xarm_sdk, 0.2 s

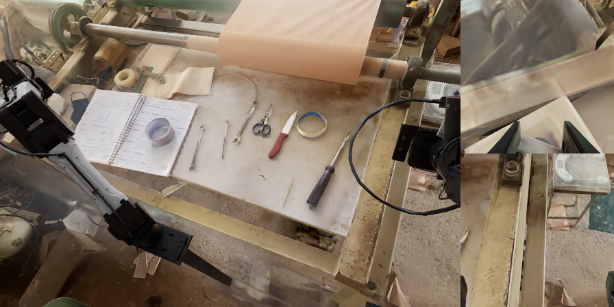R 328 -257 197, 73 0 -68, 1 -100 1, 98. L 286 935 133, 31 77 -55, 93 -38 -1, 30. Camera -51 -98 700, 42 36 -83, 37 -91 -21
right.set_servo_cartesian([327.9, -256.7, 196.6, 179.1, -47.0, 1.1])
right.set_gripper_position(845)
left.set_servo_cartesian([285.9, 935.4, 133.0, -179.1, -56.5, 66.9])
left.set_gripper_position(263)

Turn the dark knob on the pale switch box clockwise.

right.set_servo_cartesian([327.7, -256.7, 196.5, 179.1, -47.0, 1.1])
right.set_gripper_position(850)
left.set_servo_cartesian([290.9, 925.3, 129.7, -179.5, -56.9, 47.9])
left.set_gripper_position(226)
